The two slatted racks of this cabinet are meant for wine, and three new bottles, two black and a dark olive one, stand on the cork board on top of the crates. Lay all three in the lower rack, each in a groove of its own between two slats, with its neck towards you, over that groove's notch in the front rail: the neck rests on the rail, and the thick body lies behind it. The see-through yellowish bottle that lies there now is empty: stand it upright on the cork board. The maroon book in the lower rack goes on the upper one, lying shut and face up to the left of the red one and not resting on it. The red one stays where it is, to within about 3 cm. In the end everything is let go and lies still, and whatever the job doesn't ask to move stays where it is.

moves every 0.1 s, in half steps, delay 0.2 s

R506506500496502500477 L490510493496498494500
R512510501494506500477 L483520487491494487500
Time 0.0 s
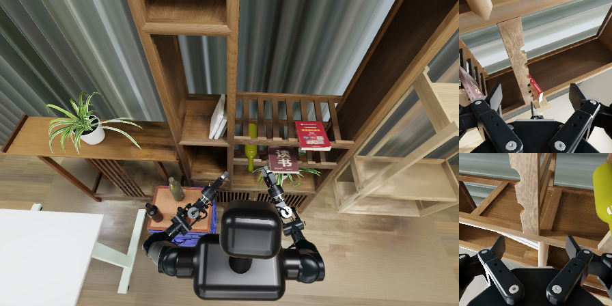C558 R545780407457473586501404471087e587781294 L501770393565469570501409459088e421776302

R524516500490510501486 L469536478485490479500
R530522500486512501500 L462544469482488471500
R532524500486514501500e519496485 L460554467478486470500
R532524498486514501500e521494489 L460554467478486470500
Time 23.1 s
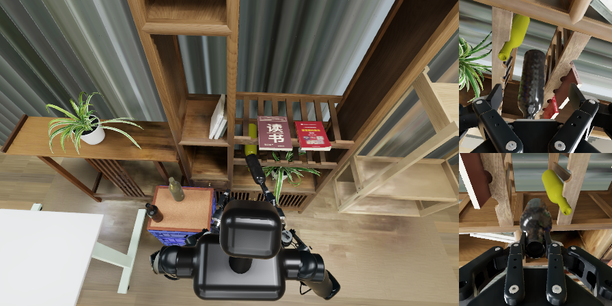C558 R549792379471506596499400506030e599777266 L504799376539497592472404508086e429783287

R572504505500516500490 L429538489492476477500e511502453
R572504505500516498490 L431536487490478477500e511502453
R572504505500516498490 L429538485490476475500
R572504503500516500490 L431536485492476475500
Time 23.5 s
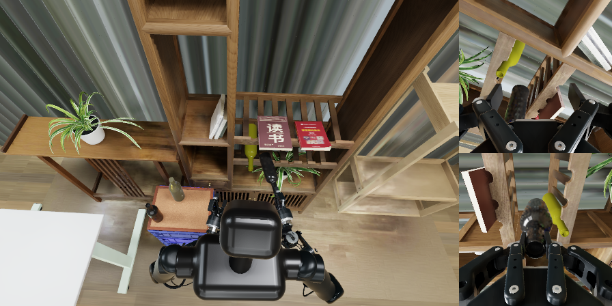C558 R563792380483505598500400505030e601775263 L490804374524496597454412507086e430783279

R574502503502518500490 L431538485492478477500
R572502505502518498490 L431536487492478477500
R570504505500516498490 L429536487492478477500
R563504512500514500490 L431534485492478477500e510496469
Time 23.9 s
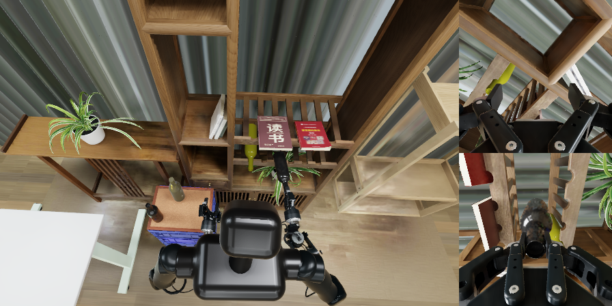C558 R577792380494504600500400504030e602774262 L477810371507498600436423503086e431783273

R557506520500514500490 L431534483492478477500e515496461
R544506533502510498490 L429538483490476475500
R533506540502508498490 L429534485492476477500
R520508554 L431532485492478477500e516496467
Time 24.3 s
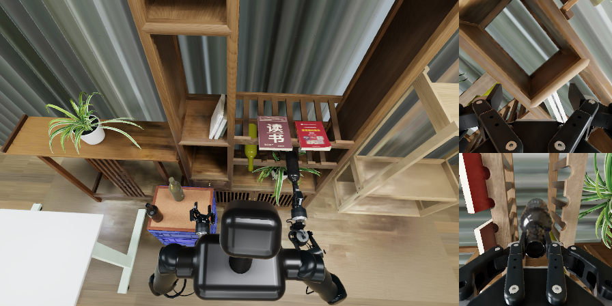C558 R590794383504504600501400504030e602774263 L463816368492503600423436496086e432782268

R512510563 L429534483492478477500e523494459
R505512567498500500490 L429536479490476475500
R503514566 L433534481492478475500
R501512568 L433532483492478475500
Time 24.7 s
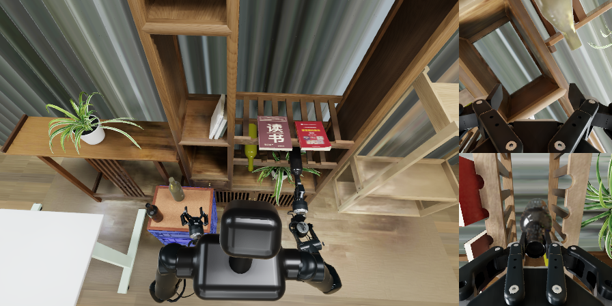C558 R593796394507504600500400504030e601777273 L450822365478511597414450486086e435781262

R501512568 L433534483492478475500
R501510568500500500490 L433532483492478475500e509496483
R503512568 L433532483492478475500
R501510570498500500490 L433532481492476475500
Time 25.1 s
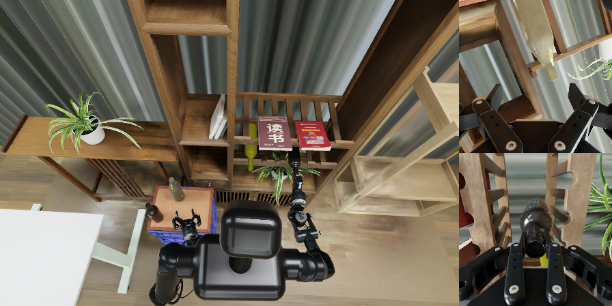C558 R594800408507505600500400505030e598778286 L436828362466521592409466475086e435780259

R501510568 L433530481492478475500
R502512564 L435532481492478473500
R502516558498500500490 L433530481494478476500
R499524550496500502490 L433530483494478478500e472494506
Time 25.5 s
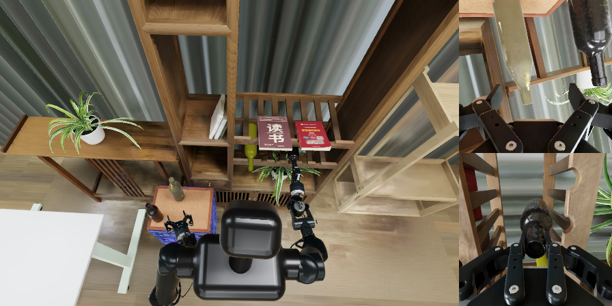C558 R595803420506506600500400506030e594777298 L425834360458532585409480463086e436779257

R499526542496502502490 L431530483492480477500e465492510
R498514524 L460514495495492490500
R499516512496500500490 L464512494497492492500
R501526508494500500490 L461520491497490490500
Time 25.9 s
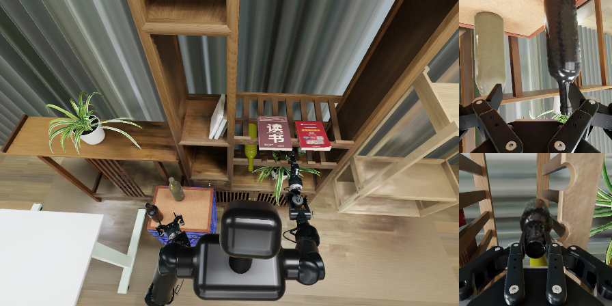C558 R595808430507509599501400509029e586773312 L411840356452544576414494449086e432778257

R502530506494500500490 L455518491497490492500
R498512506 L474512494496496494500e486496503
R498506502 L476508494
R500506500 L476510494498498498500
